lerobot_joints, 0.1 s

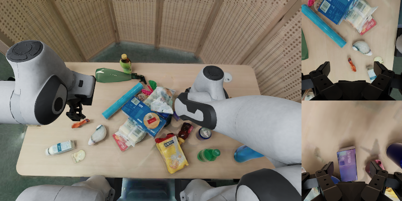R joints 26 -1 -21 -152 -1 151 22, 418 -213 119, 0 0 -100, -88 -48 1, 72. L joints -1 -41 1 -153 1 112 45, 330 252 324, 0 0 -100, -100 0 0, 85. Camera 119 -13 920, 37 2 -93, 4 -100 0
{"right_j1.pos": 25.8, "right_j2.pos": -1.0, "right_j3.pos": -21.2, "right_j4.pos": -152.4, "right_j5.pos": -0.9, "right_j6.pos": 151.0, "right_j7.pos": 21.9, "right_grip.pos": 85, "left_j1.pos": -0.9, "left_j2.pos": -41.4, "left_j3.pos": 1.0, "left_j4.pos": -153.1, "left_j5.pos": 0.9, "left_j6.pos": 112.0, "left_j7.pos": 44.6, "left_grip.pos": 100}

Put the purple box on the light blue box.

{"right_j1.pos": 26.9, "right_j2.pos": 0.9, "right_j3.pos": -20.0, "right_j4.pos": -152.0, "right_j5.pos": 0.7, "right_j6.pos": 152.5, "right_j7.pos": 17.7, "right_grip.pos": 85, "left_j1.pos": -0.9, "left_j2.pos": -41.4, "left_j3.pos": 1.0, "left_j4.pos": -153.1, "left_j5.pos": 0.9, "left_j6.pos": 112.0, "left_j7.pos": 44.6, "left_grip.pos": 100}
